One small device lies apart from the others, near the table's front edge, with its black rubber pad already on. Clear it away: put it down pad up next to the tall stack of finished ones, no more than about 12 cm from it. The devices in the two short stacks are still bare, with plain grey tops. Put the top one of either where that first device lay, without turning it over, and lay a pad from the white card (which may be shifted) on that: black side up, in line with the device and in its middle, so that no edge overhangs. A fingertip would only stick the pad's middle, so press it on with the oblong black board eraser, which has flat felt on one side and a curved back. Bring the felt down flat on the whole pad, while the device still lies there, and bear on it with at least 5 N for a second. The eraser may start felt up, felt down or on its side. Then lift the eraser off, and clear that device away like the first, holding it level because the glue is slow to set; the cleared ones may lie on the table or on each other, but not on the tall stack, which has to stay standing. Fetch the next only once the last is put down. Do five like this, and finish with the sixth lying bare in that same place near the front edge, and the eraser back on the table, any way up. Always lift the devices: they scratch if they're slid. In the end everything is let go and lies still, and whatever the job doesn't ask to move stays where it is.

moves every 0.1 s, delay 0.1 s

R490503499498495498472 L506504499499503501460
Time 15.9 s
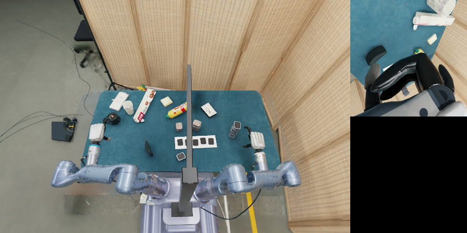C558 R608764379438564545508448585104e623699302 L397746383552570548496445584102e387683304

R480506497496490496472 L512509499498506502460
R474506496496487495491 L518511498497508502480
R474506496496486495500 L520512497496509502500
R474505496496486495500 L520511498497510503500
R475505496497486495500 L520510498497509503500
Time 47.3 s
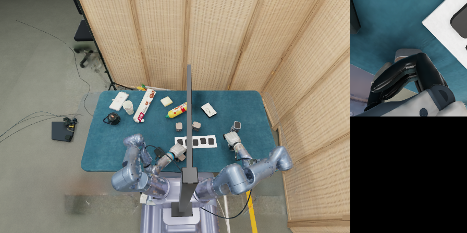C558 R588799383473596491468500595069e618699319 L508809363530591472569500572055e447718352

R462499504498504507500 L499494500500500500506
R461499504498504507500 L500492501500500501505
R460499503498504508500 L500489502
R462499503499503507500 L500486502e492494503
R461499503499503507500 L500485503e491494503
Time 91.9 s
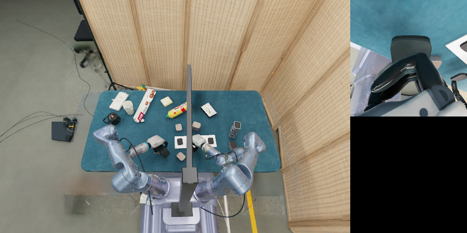C558 R522798373445576465447500585050e597709342 L475793369541581459571500571046e418694352

R473503480500487500490
R485502489500493500490
R488504492500494500490
R487506491500493500490
R485506489500492500490
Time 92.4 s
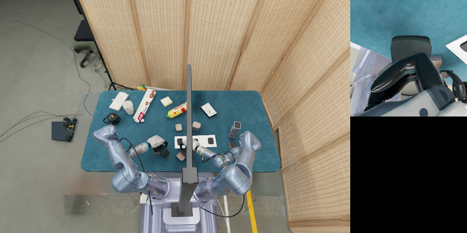C558 R512800366451575456434500575050e593710345 L475793369541581459571500571046e418694352

R489505492500494500490
R491503494500496500490
R494502496
R497504498501498500490
R499506500501498500490
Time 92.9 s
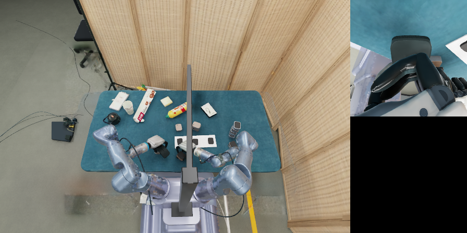C558 R508802363454575453429500570050e590712345 L475793369541581459571500571046e418694352

R499507499500498500490
R498506499
R499505499
R500505500
R500503500
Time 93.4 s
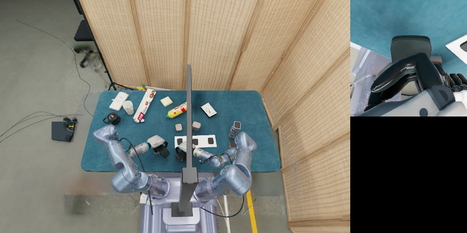C558 R508805363455575452428500569050e590714345 L475793369541581459571500571046e418694352

hold
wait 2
R500501500
R499502500500501500490
R500502500
R500502500
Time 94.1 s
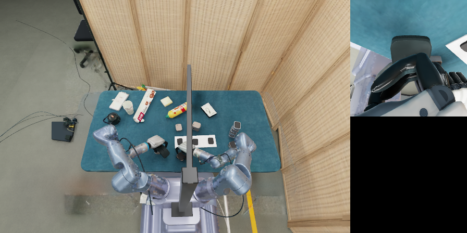C558 R508806362455575452428500569050e589715345 L475793369541581459571500571046e418694352

R500502501
R500502501
R500500500
hold
hold
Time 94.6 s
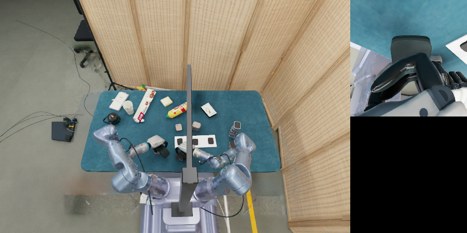C558 R507806363454575453428500570050e589715344 L475793369541581459571500571046e418694352

hold
R500500500500500500520
R500500500500500500520
R500500501500500500512
R500500501500500500505
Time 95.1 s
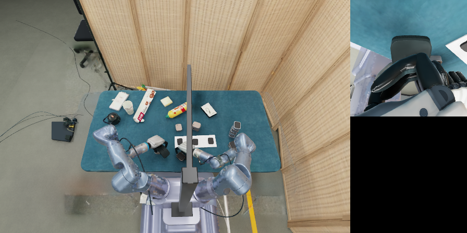C558 R507806363454575453428500570059e589715345 L475793369541581459571500571046e418694352

hold
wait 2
R500495501
R500490501
R499483500
R500479500
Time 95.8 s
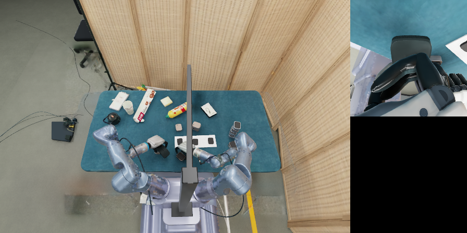C558 R508803362455576453428501570060e590713345 L475793369541581459571500571046e418694352

R500486501
R500495502
hold
hold
hold
R510498501502500498514 L513501497
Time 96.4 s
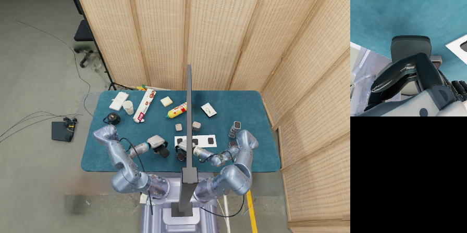C558 R508799363454575453428500570060e591709346 L475793369541581459571500571046e418695352

R522497504505500496514 L526503495
R531498506506500495508 L536501492
R533498506506500494500 L536501493499499499490
R533498506506500494500 L537501493
R520499503503500497500 L524500495
